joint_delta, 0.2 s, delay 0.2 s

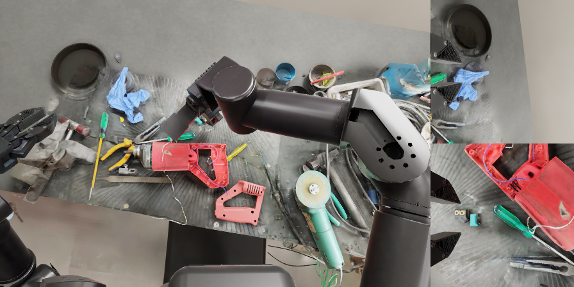R joints 76 -171 -67 -88 -20 24 61, 457 77 67, 7 8 -99, 64 76 11, 40. L joints 6 34 48 -141 -12 81 -88, 374 439 221, 75 -33 -58, -38 -92 3, 27. Camera 215 24 866, 19 2 -98, 9 -100 0

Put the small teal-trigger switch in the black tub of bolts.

R526493511523511483488501 L500500500500500500500499
